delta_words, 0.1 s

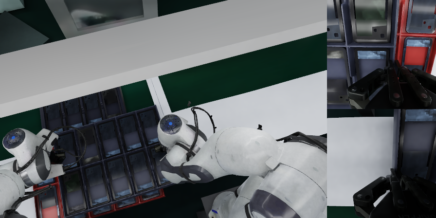R 27 1131 263, 2 100 0, -96 2 -28, 8. L -448 1138 202, 3 100 -5, -95 1 -31, 8. Camera 1213, 0 93 37, 100 0 0

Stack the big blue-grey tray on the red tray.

R left 59 down 1 near 37 cw 1 tipleft 1 close 8 L left 59 up 9 near 27 tipaway 3 cw 2 tipleft 2 close 8
